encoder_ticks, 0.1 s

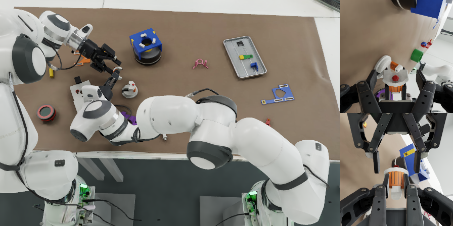R joints 68 56 3 -69 -83 101 64, 467 245 80, 94 -22 -26, 10 -54 83, 26. L joints 6 24 -6 -112 -50 96 33, 500 246 78, -34 -81 -49, 11 -55 83, 69. Camera -181 9 1031, 44 0 -90, 3 -100 2
2826,2684,2087,1264,1099,3196,2775,26,2119,2325,1983,772,1484,3136,2424,69

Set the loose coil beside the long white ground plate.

2826,2684,2087,1264,1099,3196,2775,0,2113,2316,1982,761,1484,3156,2423,69
